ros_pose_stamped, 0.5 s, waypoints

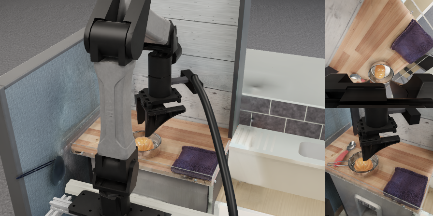R 256 47 69, 1 1 -100, -76 -65 -1, 63. Camera -602 -344 647, 81 32 -49, 37 -93 0
pose: {position: {x: 0.2562, y: 0.0470, z: 0.0687}, orientation: {x: -0.909, y: 0.417, z: -0.003, w: 0.005}}
gripper: {position: 0.0626}

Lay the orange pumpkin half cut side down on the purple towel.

pose: {position: {x: 0.2539, y: 0.0499, z: 0.0770}, orientation: {x: -0.905, y: 0.425, z: 0.006, w: -0.003}}
gripper: {position: 0.0623}
